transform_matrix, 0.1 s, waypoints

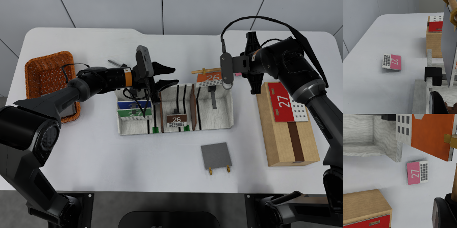R 383 -211 276, 47 3 -88, 87 13 47, 16. L 371 -5 236, 27 -91 -31, -96 -25 -10, 32. Camera -5 3 877, 37 -1 -93, 0 -100 1
right matrix: -0.129 0.873 0.470 0.383 0.991 0.129 0.032 -0.211 -0.032 0.470 -0.882 0.276; gripper: 0.016
left matrix: -0.017 -0.962 0.273 0.371 -0.327 -0.253 -0.911 -0.005 0.945 -0.105 -0.310 0.236; gripper: 0.032

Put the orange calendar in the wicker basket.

right matrix: -0.130 0.861 0.492 0.386 0.991 0.119 0.054 -0.207 -0.012 0.495 -0.869 0.286; gripper: 0.000
left matrix: 0.026 -0.991 0.133 0.366 -0.264 -0.135 -0.955 -0.029 0.964 -0.010 -0.265 0.239; gripper: 0.033
